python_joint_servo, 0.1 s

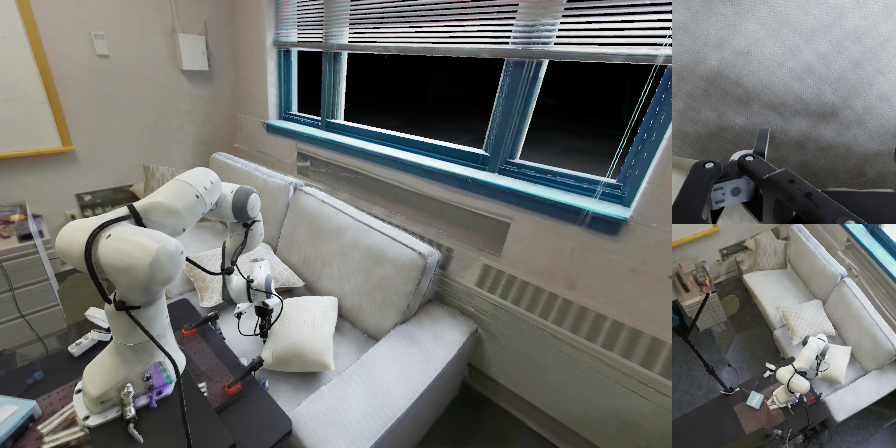R joints 29 78 -4 -98 -26 167 93, 439 196 38, -6 -21 -98, 65 73 -20, 87. Camera -98 -675 1058, 65 62 -44, 71 -70 5
arm.servo_j([0.502, 1.362, -0.079, -1.704, -0.456, 2.915, 1.630])
arm.gripper.move(0.087)

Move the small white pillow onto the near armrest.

arm.servo_j([0.432, 1.308, -0.065, -1.791, -0.579, 2.903, 1.410])
